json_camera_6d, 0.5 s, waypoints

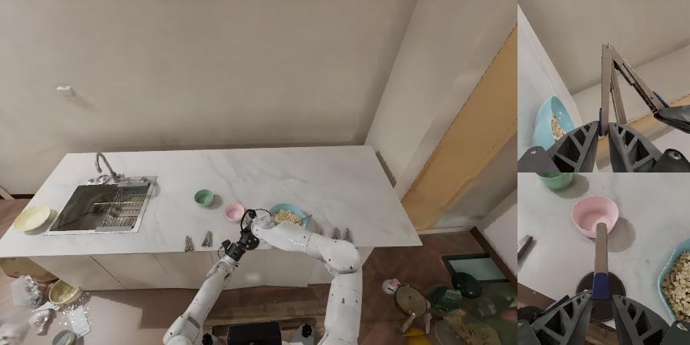R -35 267 1219, -23 20 95, 91 -31 29, 16. L -43 305 1268, 56 -74 38, 17 -35 -92, 7. Camera 1250, -2 -69 -72
{"right": {"position": [-0.035, 0.267, 1.219], "rotation": [-0.350, -0.931, 0.107, 0.907, -0.308, 0.286], "gripper": 0.016}, "left": {"position": [-0.043, 0.305, 1.268], "rotation": [-0.815, -0.576, 0.070, 0.166, -0.348, -0.923], "gripper": 0.007}}

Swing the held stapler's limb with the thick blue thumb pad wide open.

{"right": {"position": [-0.056, 0.197, 1.206], "rotation": [-0.316, -0.949, -0.011, 0.907, -0.305, 0.291], "gripper": 0.009}, "left": {"position": [-0.044, 0.306, 1.269], "rotation": [-0.814, -0.576, 0.070, 0.169, -0.350, -0.921], "gripper": 0.000}}
